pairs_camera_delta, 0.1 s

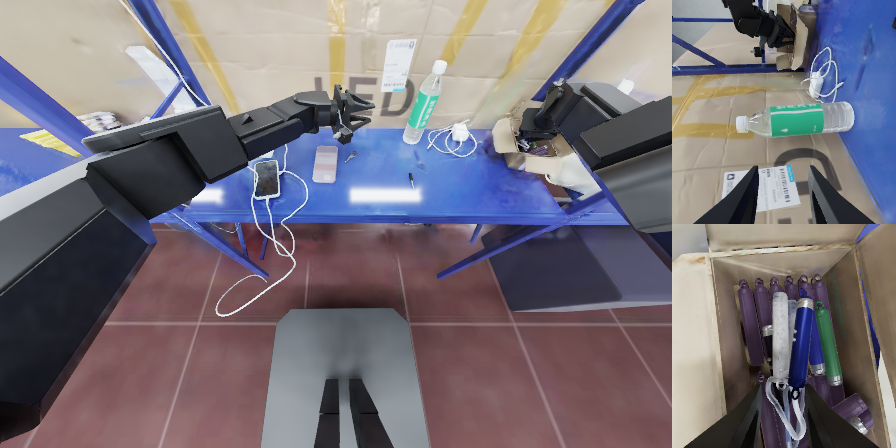R 598 -272 591, 32 10 94, 91 25 -33, 29. L 84 -288 488, 97 -13 22, -12 51 85, 33. Base. Camera 446, 0 -49 -87

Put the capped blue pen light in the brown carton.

R: position x=-2 y=+7 z=-4 rotation rx=-1.8 ry=+0.5 rz=+1.4 grip=+1 | L: position x=+0 y=+0 z=+0 rotation rx=+0.0 ry=-0.1 rz=+0.0 grip=+1
